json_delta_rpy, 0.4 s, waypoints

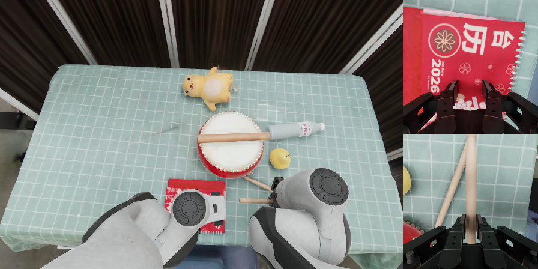R 344 -233 98, 0 -1 -100, -100 -8 0, 15. L 289 12 29, 2 -2 -100, -98 -18 -2, 36. Camera 262 -3 827, 36 3 -93, 11 -99 1

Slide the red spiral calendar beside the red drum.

{"right": {"position": {"x": -0.2, "y": 0.0, "z": -0.1}, "grip": 0.00}, "left": {"position": {"x": 0.1, "y": 2.4, "z": 25.7}, "rotation": {"roll": 0.1, "pitch": 0.1, "yaw": 0.2}, "grip": 0.47}}
